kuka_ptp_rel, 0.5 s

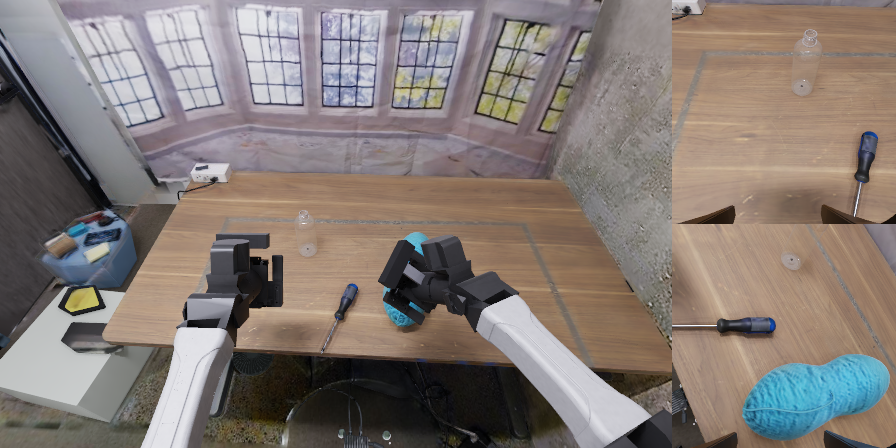R joints 26 88 79 -39 -8 -40, 365 -81 187, 54 42 -73, 82 -45 35, 74. L joints 1 71 70 -40 0 0, 336 255 222, 76 1 -65, 1 -100 0, 74. Camera -46 61 842, 69 5 -72, 5 -100 -2

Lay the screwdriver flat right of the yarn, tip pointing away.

R: PTP_REL {A1 6.63, A2 14.49, A3 16.21, A4 -11.13, A5 -3.79, A6 -23.85}
R: GRIP(38.7)
